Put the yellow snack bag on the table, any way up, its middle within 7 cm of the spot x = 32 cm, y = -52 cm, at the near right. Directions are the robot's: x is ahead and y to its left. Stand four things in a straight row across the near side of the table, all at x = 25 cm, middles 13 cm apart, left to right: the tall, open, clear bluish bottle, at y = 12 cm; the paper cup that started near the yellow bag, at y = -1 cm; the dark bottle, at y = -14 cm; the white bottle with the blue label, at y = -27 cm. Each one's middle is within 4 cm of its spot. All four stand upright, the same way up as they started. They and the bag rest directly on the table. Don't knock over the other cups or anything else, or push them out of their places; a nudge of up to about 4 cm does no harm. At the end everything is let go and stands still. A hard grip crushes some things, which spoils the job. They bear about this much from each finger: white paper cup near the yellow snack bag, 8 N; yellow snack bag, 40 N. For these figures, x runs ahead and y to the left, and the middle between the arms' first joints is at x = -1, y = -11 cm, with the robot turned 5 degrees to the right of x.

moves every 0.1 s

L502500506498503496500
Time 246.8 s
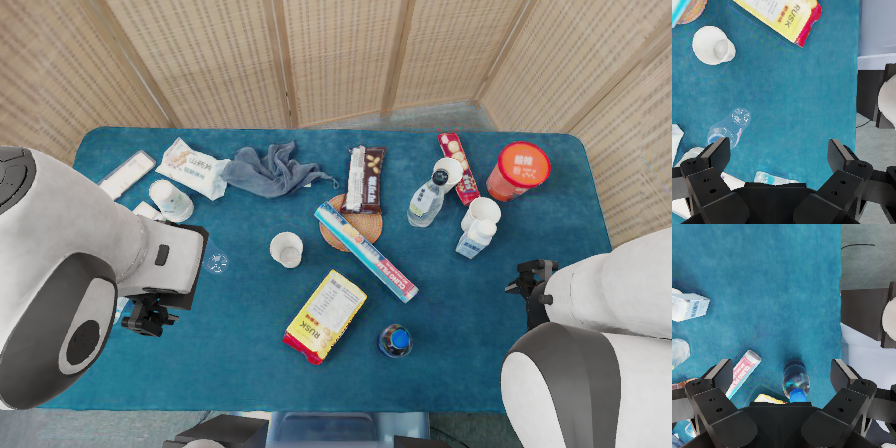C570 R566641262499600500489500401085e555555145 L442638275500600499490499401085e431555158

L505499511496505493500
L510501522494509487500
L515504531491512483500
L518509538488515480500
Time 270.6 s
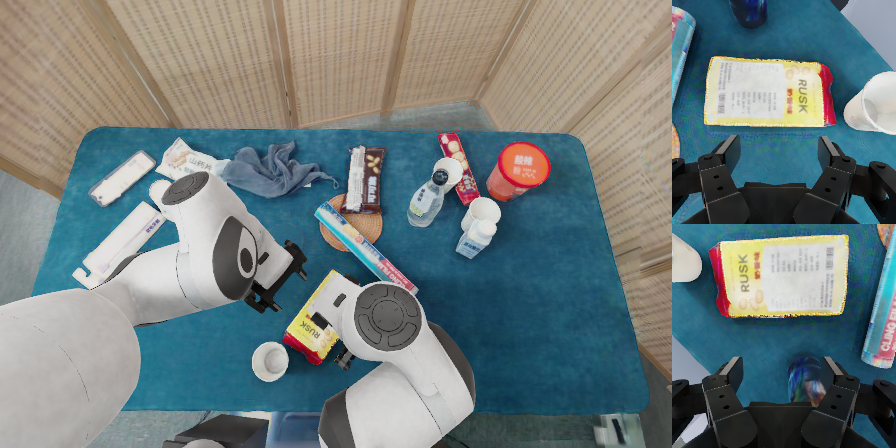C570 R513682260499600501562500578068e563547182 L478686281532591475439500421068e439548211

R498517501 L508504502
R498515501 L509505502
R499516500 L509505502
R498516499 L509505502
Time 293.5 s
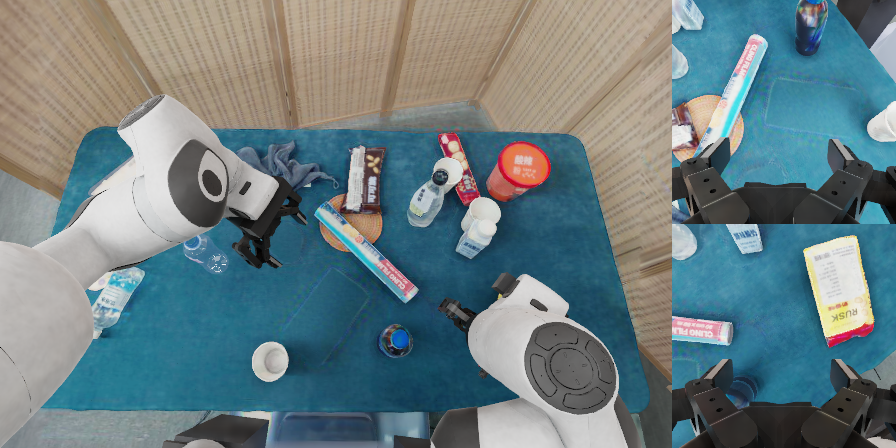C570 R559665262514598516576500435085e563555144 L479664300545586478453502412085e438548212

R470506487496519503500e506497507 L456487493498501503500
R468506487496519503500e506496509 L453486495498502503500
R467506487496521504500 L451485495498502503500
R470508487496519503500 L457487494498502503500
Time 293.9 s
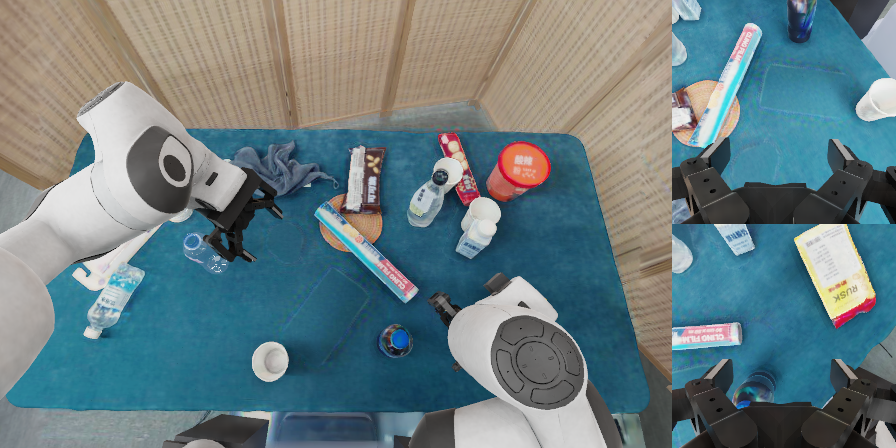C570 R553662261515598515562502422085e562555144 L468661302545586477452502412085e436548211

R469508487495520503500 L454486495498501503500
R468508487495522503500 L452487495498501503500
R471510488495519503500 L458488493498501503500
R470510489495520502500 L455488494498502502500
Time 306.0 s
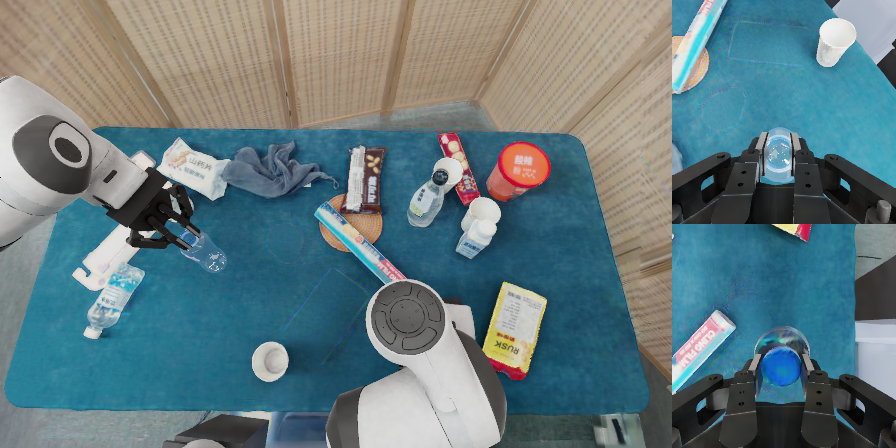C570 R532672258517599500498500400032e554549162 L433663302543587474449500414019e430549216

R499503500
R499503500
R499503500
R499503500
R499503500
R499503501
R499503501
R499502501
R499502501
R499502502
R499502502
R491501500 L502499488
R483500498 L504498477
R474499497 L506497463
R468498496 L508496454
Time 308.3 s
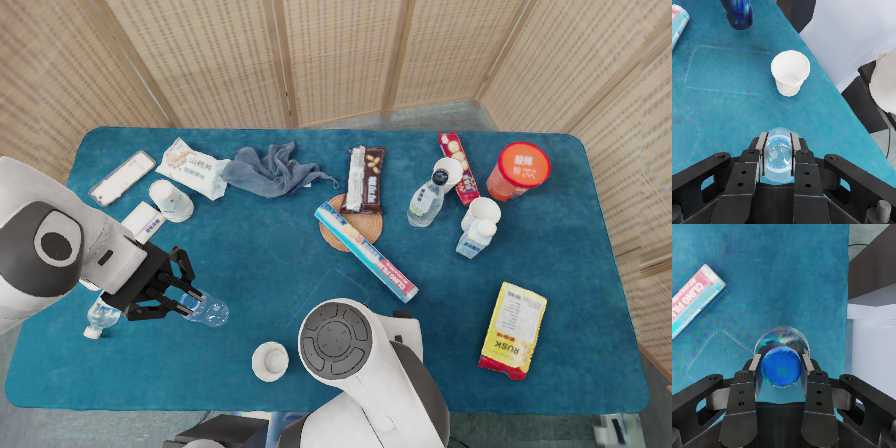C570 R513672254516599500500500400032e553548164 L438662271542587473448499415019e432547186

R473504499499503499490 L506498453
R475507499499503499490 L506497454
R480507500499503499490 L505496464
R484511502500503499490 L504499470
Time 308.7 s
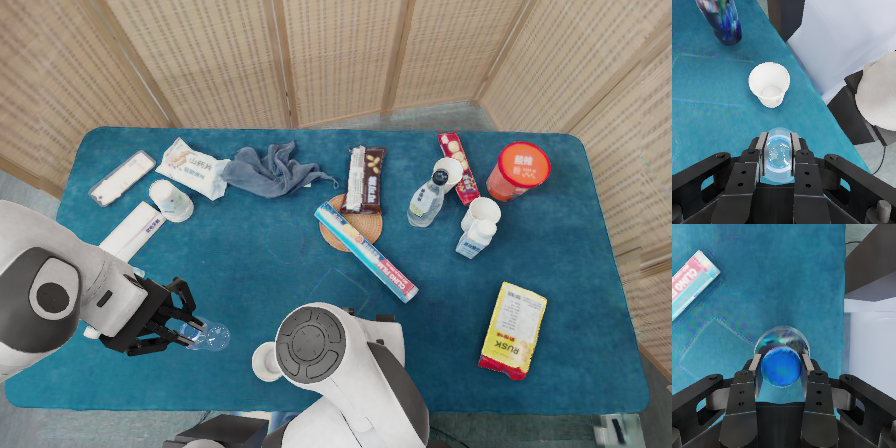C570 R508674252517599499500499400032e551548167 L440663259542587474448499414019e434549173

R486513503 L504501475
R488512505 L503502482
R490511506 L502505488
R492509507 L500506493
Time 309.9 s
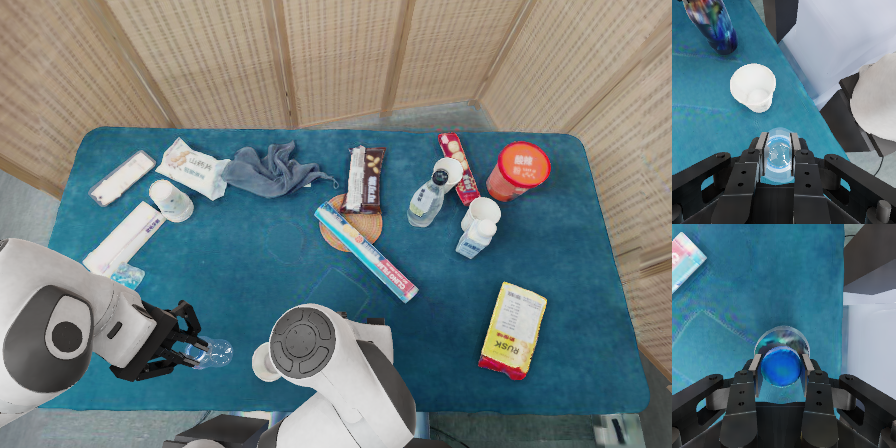C570 R505679251516599497499497400032e550547173 L441669252541588475450499414019e435551167

R499506509503502498490 L499504503
R499505510503502498490 L500503503499501497490
R499503510503502498540 L500503503499501497540
R499503510503501498540 L500503503499501497540
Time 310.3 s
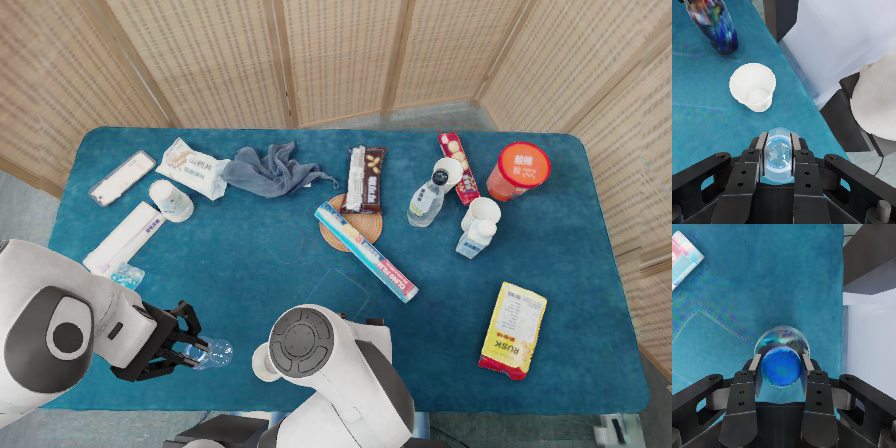C570 R505680251516599497499497400036e549547174 L441670252541588475450499414023e435551167

R499502510503501498540 L500503503499501497540
R499502510503501498540 L500503503499501497540
R499503510503501498533 L499502504500501497540
R500503509503501498521 L499501505500501498533
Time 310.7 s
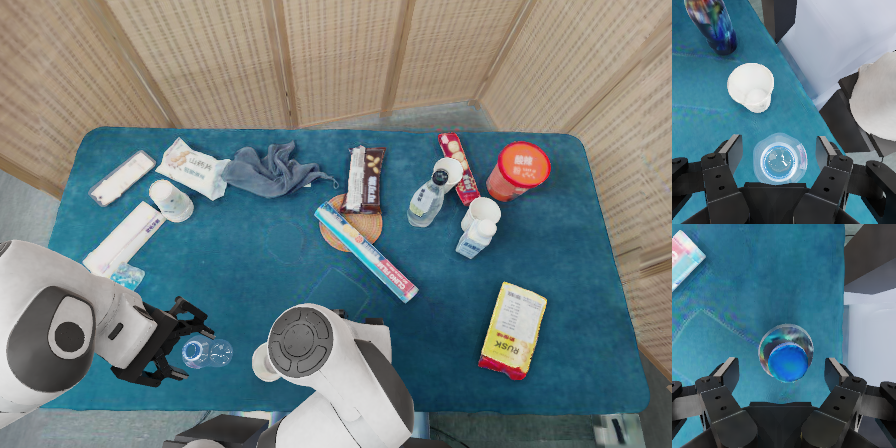C570 R505680251516599497499497400075e549547174 L441670252541587474449499414065e435551168

R500504509503501498510 L500499505500501498520
R500504509503501498500 L501498505500501498508
R500504509503501498500 L501497505
R500504509503502498500 L501496505
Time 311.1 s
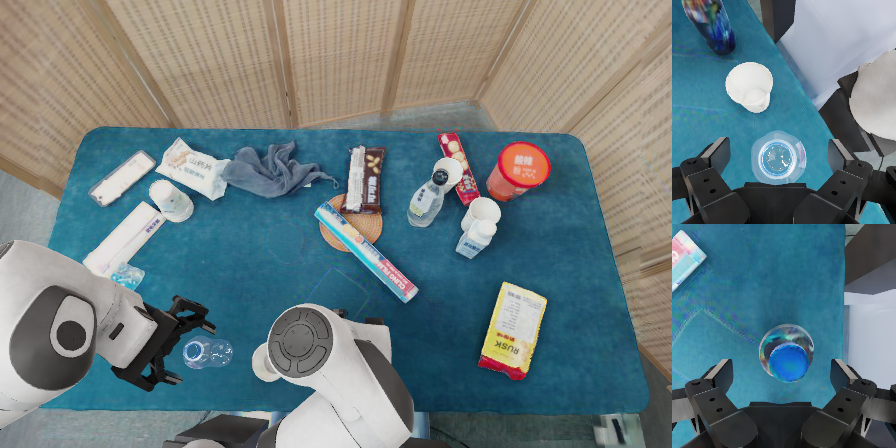C570 R505680251516599498499498400085e549547174 L440671251541587474449499414085e435550169

R500504508503502498500 L501496506
R500504507 L501496506
R499504506 L501496506
R499504506 L501496506
R499504505 L501496506
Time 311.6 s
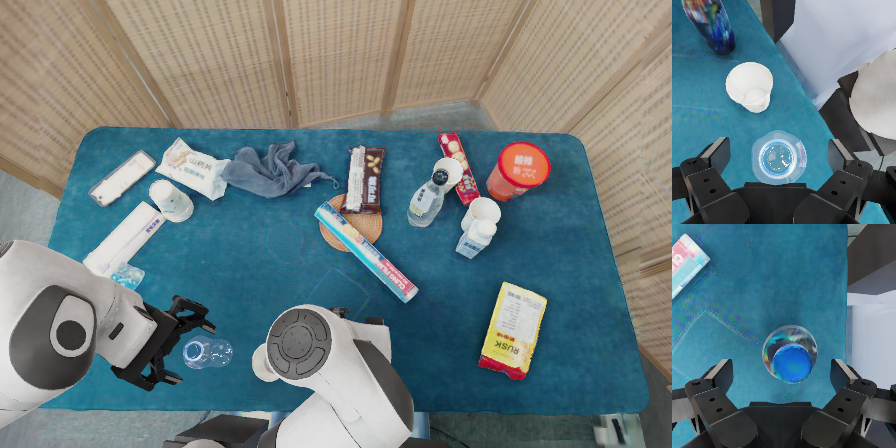C570 R505680252516599499498499400085e549547174 L440671252541587474448499414085e434550169

R499504505 L501496505
R499504505 L501497504
R499504505 L501498502
R499504505 L502498500
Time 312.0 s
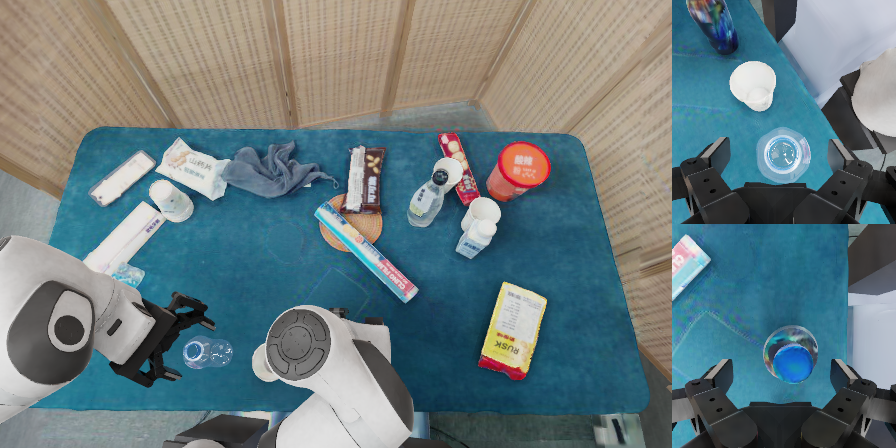C570 R505680252517599499498500400085e549547174 L440671253542587474448500414085e434550170

R499504505 L502498500
R499503503 L502498499
R499502502 L502498499
L502498499
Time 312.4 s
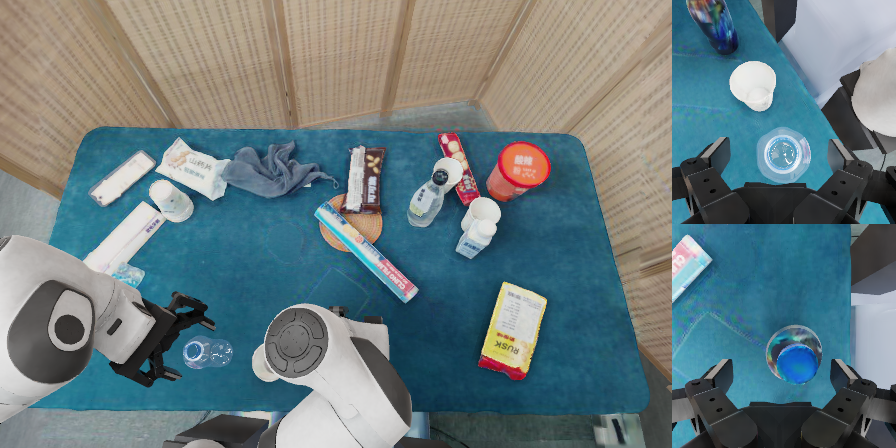C570 R505681253517598499498500400085e548547176 L440671253542587474448500414085e434550171

L502498499
L502498499
L502498499
L502498499
L501498499
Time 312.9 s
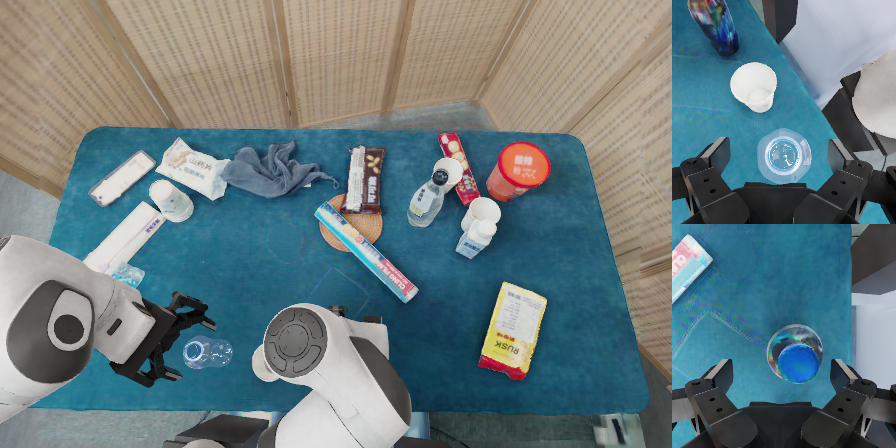C570 R505681253517598500497500400085e548547176 L440671253543587474448500414085e434550171

hold
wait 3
R497486500 L499497501
R495471501 L497494501
R502460506 L496492502
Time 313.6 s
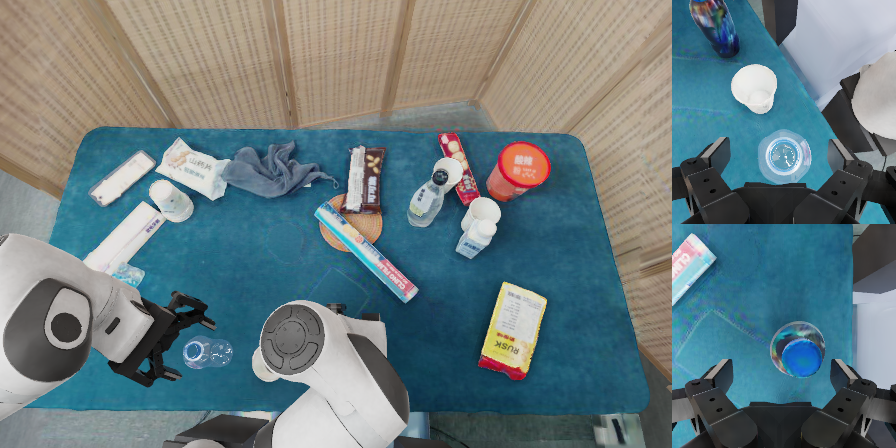C570 R504679254517598500497500400085e549547176 L440670253543586474448500414085e434550171

R511451510499501499500 L495490503
R518450511500502499500 L494491502
R528457515 L493490502
R535465518499501499500 L491490501
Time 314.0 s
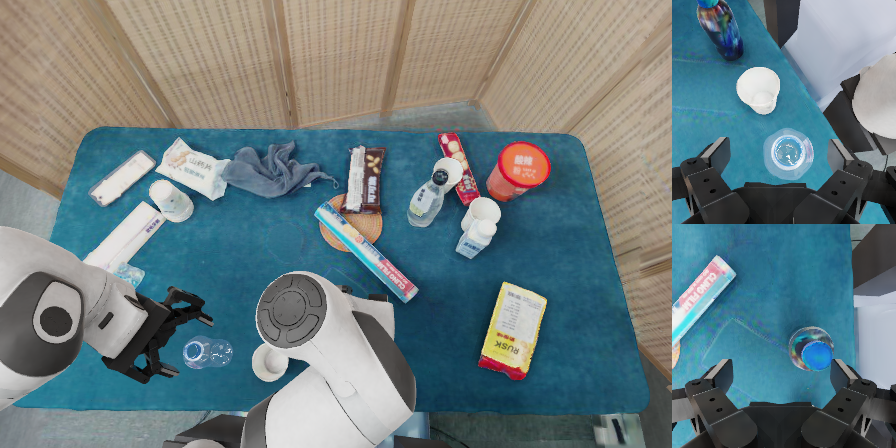C570 R507668260519598500494501400085e550547172 L440667254544586474448501414085e434550171

R540471520 L490489501
R532479513 L491492500
R532483515498500499500 L491492500
R533486516499501498500 L490491499500500503500
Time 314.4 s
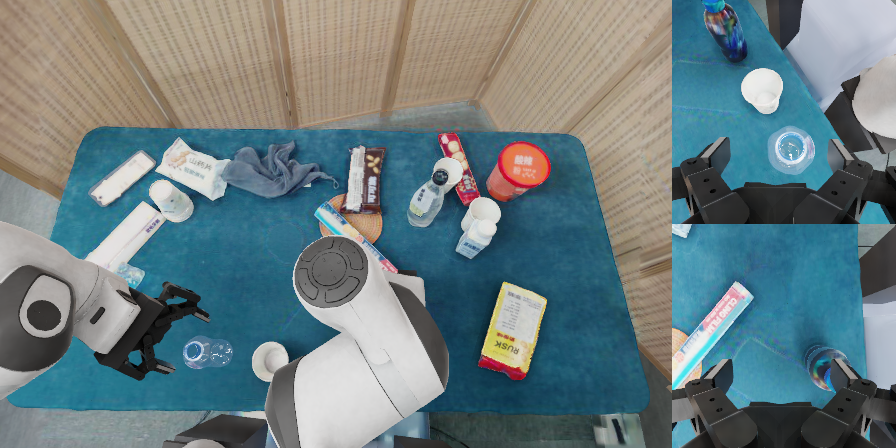C570 R516663267519598499491501400085e551547172 L439664256545585474449501414085e434550171

R537486520498502497500 L489490499500500503500
R528489514498501498500 L490492498500500503500
R528491517497501499500 L489491499500500504500
R529494520496500499500 L490490499500501504500
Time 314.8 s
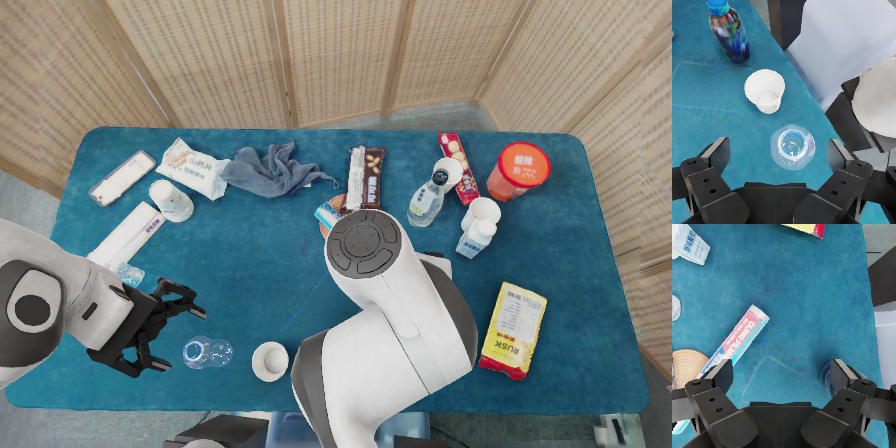C570 R526661274522598500487503401085e551547174 L438662257546585474449502414085e434550171

R533495524496501498500 L489489500500501504500
R526497518496500499500 L490491499500500504500
R526497520496500499500 L490490499500500504500
R528497521496500499500 L490490499499500504500
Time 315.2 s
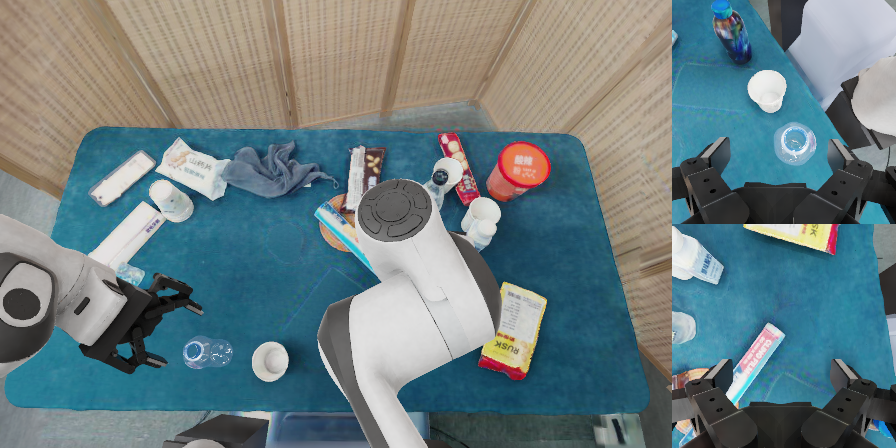C570 R534661281524597499483503401085e551547179 L438659258546585475448502414085e434550171

R532496525496500499500 L490488500499500504500
R525496519496500500500 L490490499499500504500
R527496520496500500500 L490489501499499504500
R528495522496500499500 L490489501499499505500
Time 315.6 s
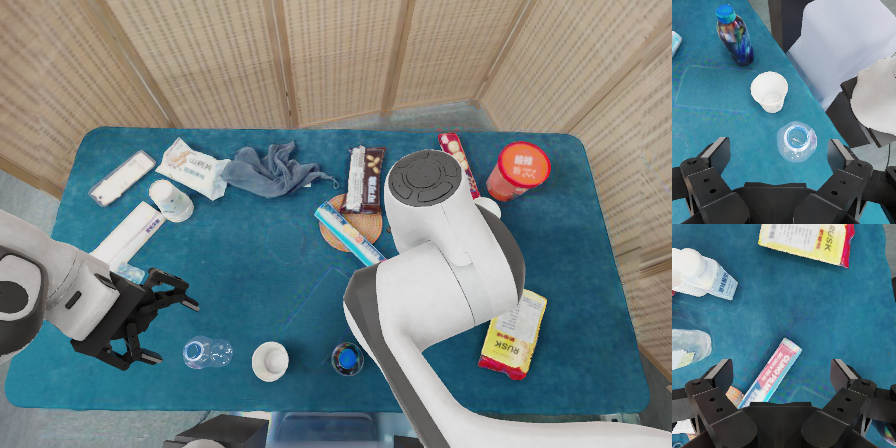C570 R543661289525597497481502402085e552547186 L437656260546585475448503415085e434550170

R532494525496500499500 L490487502499499505500
R525495519496500499500 L491490501499499505500
R527497520496500499500 L491489502498499505500
R528499521496501498500 L491489502498499505500
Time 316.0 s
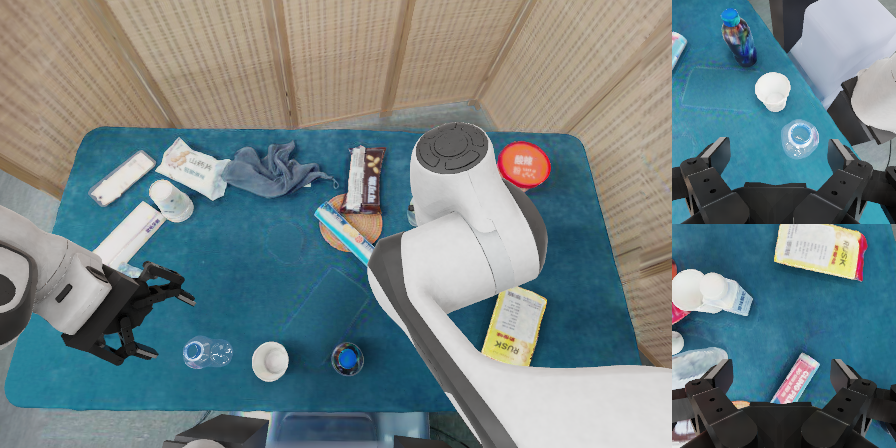C570 R551660295526597496478502402085e554547191 L437653261546585475447504415085e434550170

R533500524496502498500 L491487503498498505500
R525499518496501499500 L491491502498498505500
R526503519497501499500 L491491502498498505500
R528506520497500499500 L492491502497499505500
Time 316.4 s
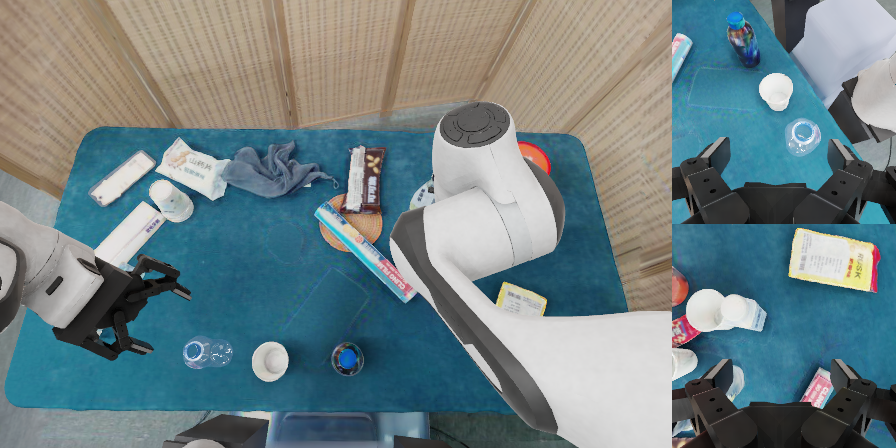C570 R561662303528596495475502403085e556549200 L436649263546585476448504415085e434550171

R532509522497500499500 L492490502497499505500
R524506517 L492493501497499505500
R523510517 L492494502497498505500
R520511516498499500500 L492495502497498505500
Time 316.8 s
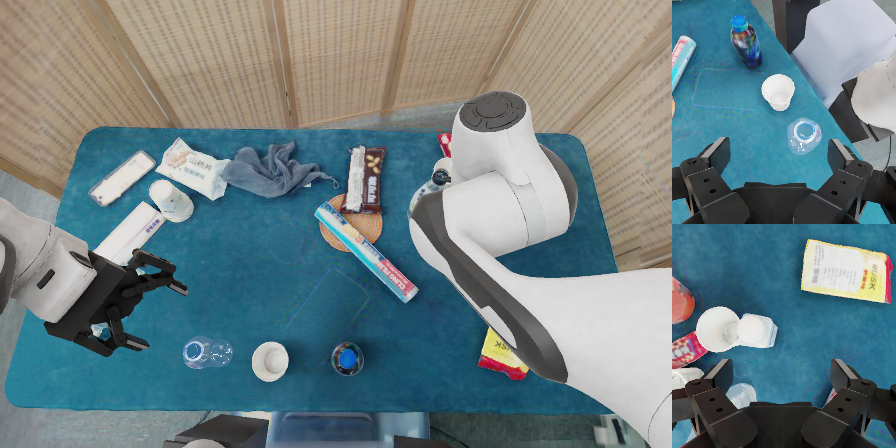C570 R569666308529595492472501404085e559551207 L436646264546585476448504415085e434550171

R520511515 L492496501497499505500
R518510514 L493496501497499505500
R515507512 L493497500497499505500
R512505510 L493497500497499505500
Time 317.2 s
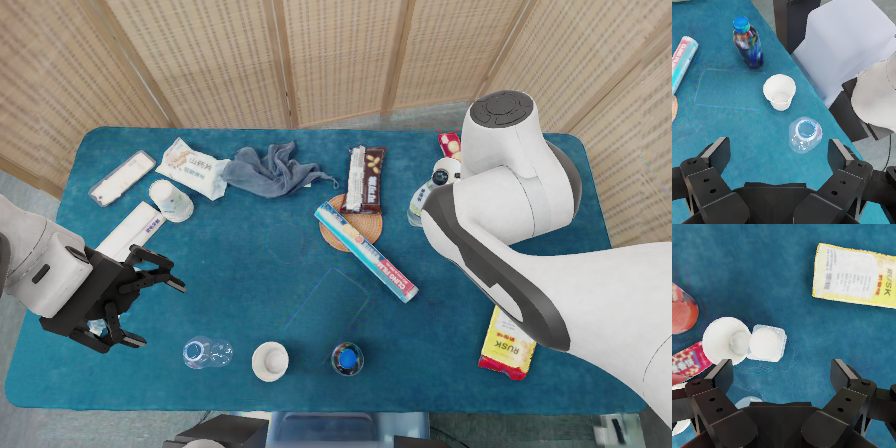C570 R574670311529595491471500404085e561553212 L435645265546585476448504415085e434550171

R509503508499498500500 L493497500497499505500
R507501507 L493498500497499505500
R507501506 L493498500497498505500
R507501506 L494498500497498505500
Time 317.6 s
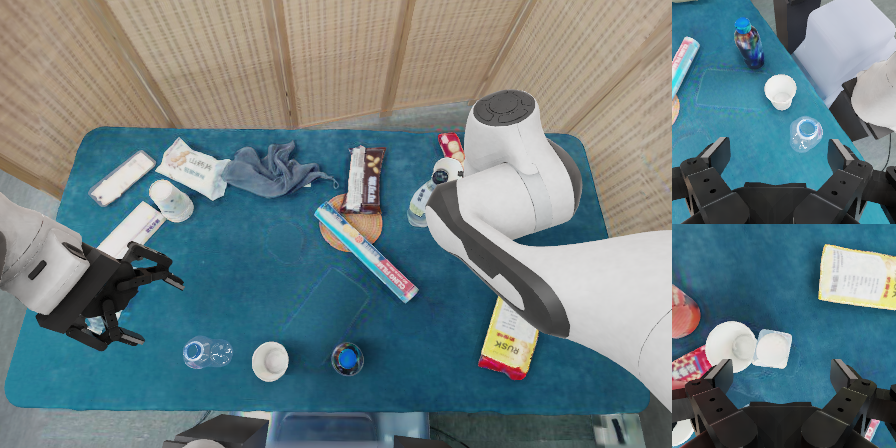C570 R577673313530595490470500405085e562554215 L435643266546585476448504415085e434550172

R507501505 L494498499497498505500
R506501505 L494498499497499505500
R504499504 L494499498497499505500
R503497503 L494500498497499505500
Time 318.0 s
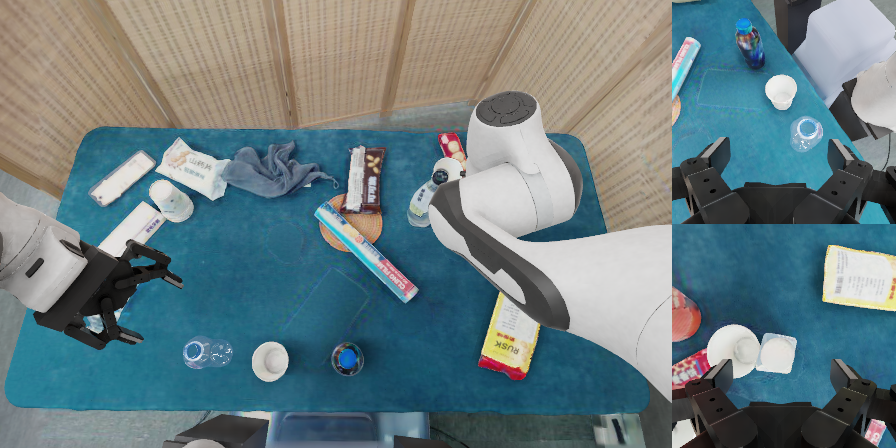C570 R578674314530595490470499405085e562555216 L435643266546585476448504415085e434550172

R501495502 L494501498497499505500
R501494501 L494502498497499505500
R501494501 L494502498497499505500
R501494501 L494502498497499505500
R501494501 L494501498497499505500
R501494501 L494501498497499505500
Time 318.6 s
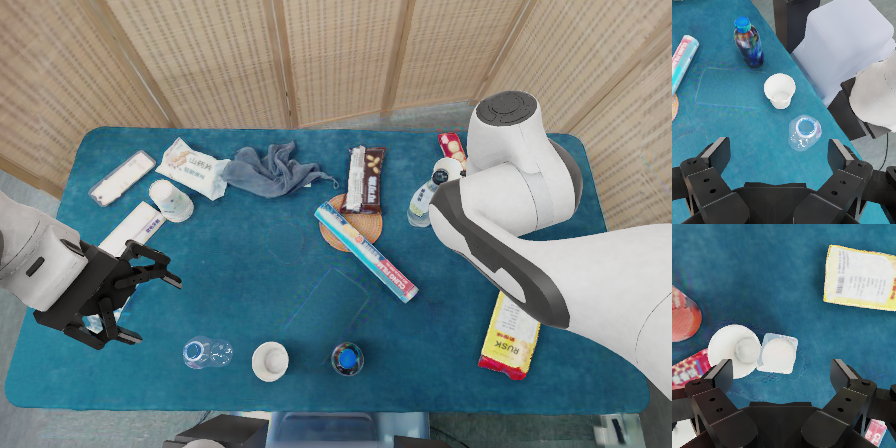C570 R578674314529595490470499404085e563555217 L434643266545586475448503415085e434549172

R501494501 L496500498498499504500
R500495500 L497500498498499503500
R498496499 L498501498498499503500
R497497498 L498501498498499503500
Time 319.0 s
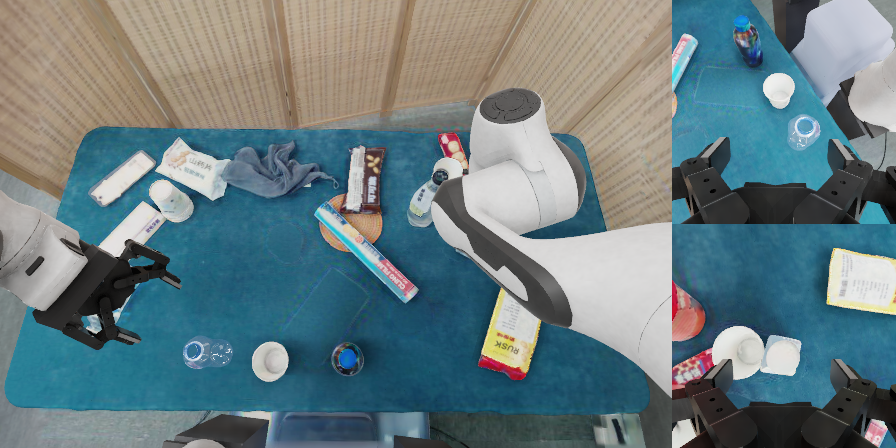C570 R579674315530595491472499404085e563555217 L434643266545586475448502415085e434549172

R497497497 L498501498499499503500
R497497497 L498501498499499503500
R497497497 L498501498499499503500
R498497497 L498501498499499503500
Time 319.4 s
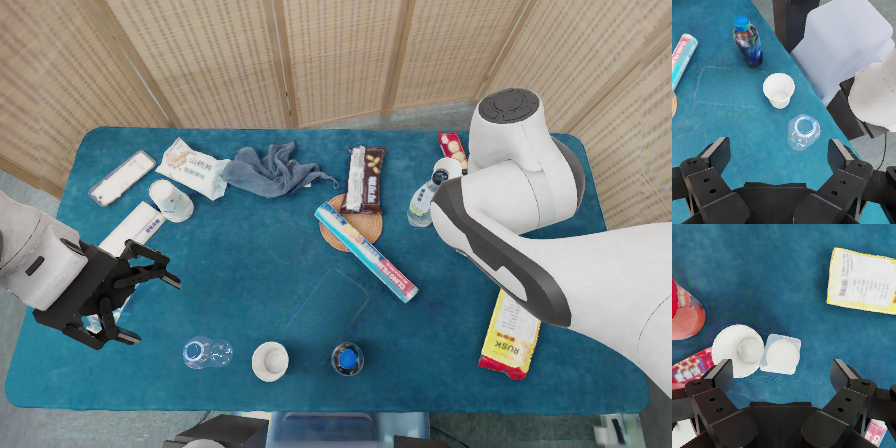C570 R579674315530595491472499404085e563555217 L434643266545586475448502415085e434549172

R498497497 L498501498499499503500
R499497497 L498500499
R499497497
R499498497
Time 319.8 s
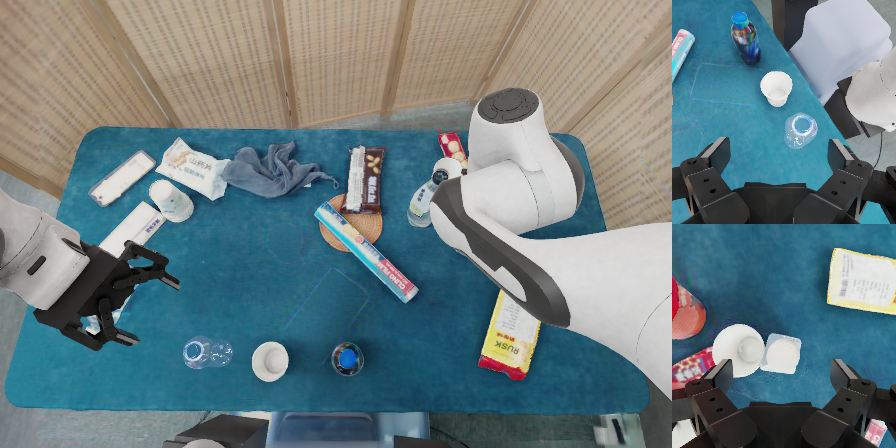C570 R579673315530595491473500404085e562555217 L433643266543586474449500414085e434549172

R499498497
R499499497
R499499497
R502508497
R505517497
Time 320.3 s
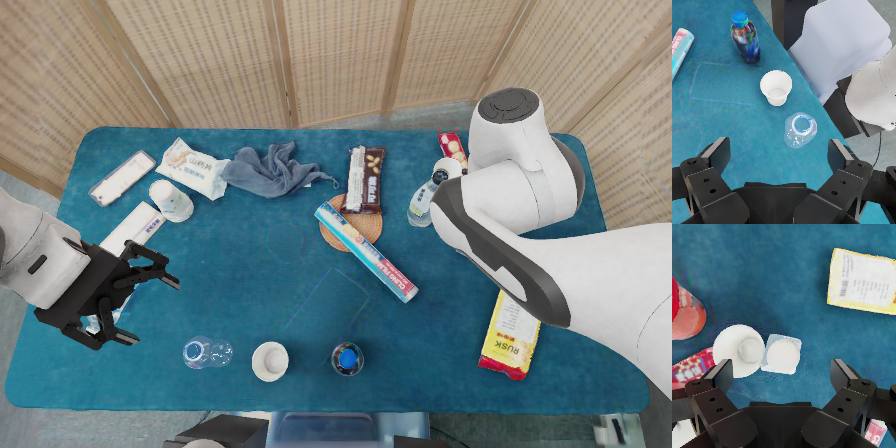C570 R579674315530595491472500404085e562555217 L433643266543587474449500414085e434549172

R507525496
R508531497
R507532497
R507530498
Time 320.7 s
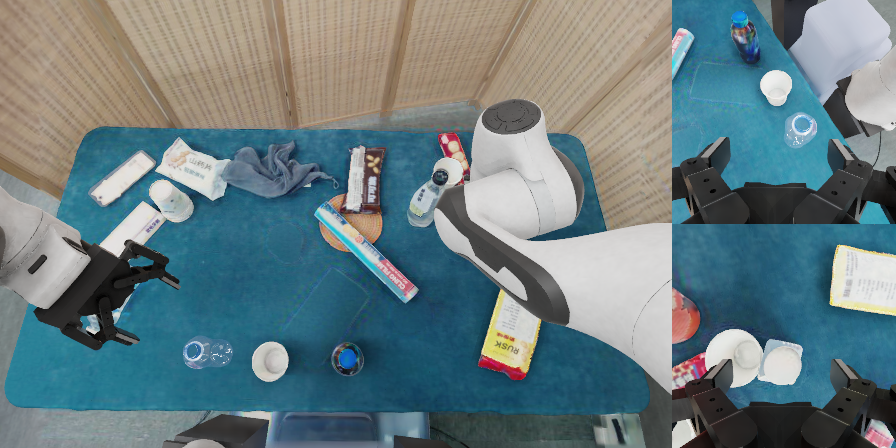C570 R581679314529595491472499404085e563556219 L433643266543587474449500414085e434549172

R504522498
R503515499
R501510499501501499460
R501507499501501499460
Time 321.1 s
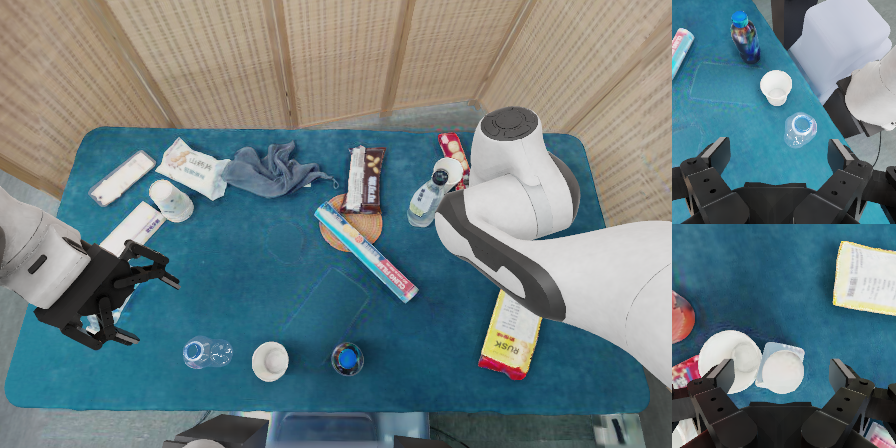C570 R582682314529595491473499404083e564557220 L433643266543587474449500414085e434549172

R501507499501501499460
R501507499501501499460
R501507499501501499460
R501507498501501499460
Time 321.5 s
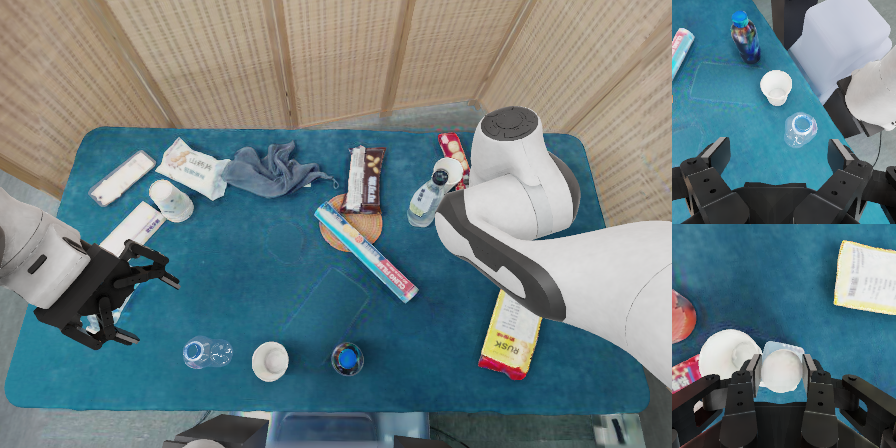C570 R582682315529595491473499404035e564557220 L433643266543587474449500414085e434549172

R501507498500501499465
R501507498500501499465
R501507498500501499465
R501507498
R501507498 L501502499
R501507498 L501502499
R501507498 L501502499
